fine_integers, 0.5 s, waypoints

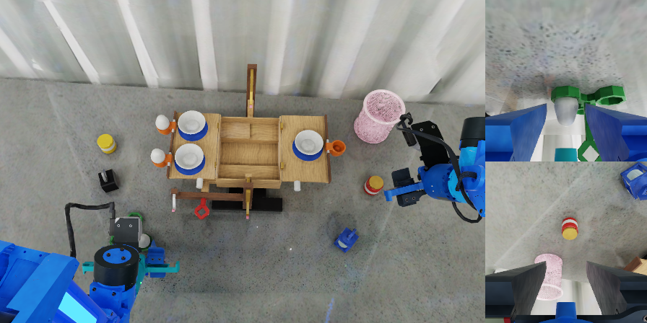R 416 -302 149, 41 11 -91, -26 97 0, 48. L 321 200 27, 69 0 -72, 0 100 1, 43. Camera 145 4 802, 42 0 -91, 1 -100 1
41635,-30247,14875,-3548,26822,803,4841,32098,19964,2735,61,23760,48,4266

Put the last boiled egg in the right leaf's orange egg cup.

41627,-30240,14876,-3526,26822,812,4934,32277,19939,2867,24,23704,8,2899
